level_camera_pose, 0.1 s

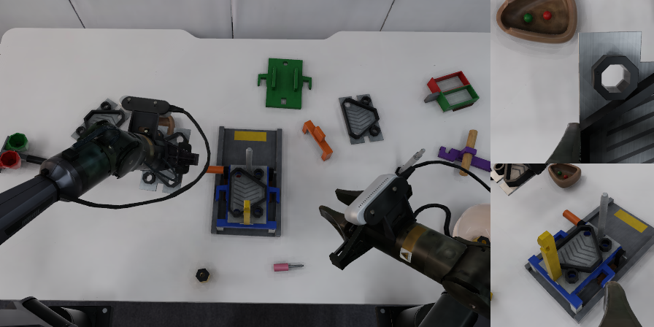R 143 606 181, -59 58 56, 72 6 69, 33. L -156 698 306, 10 93 37, 99 -5 -15, 79. Camera 858, 0 92 38, 100 0 0
R536651295441558556572506569033 L461675327510593537599495485079

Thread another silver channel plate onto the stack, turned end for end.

R536652295442559556572506569033 L470660324515588545599491486038
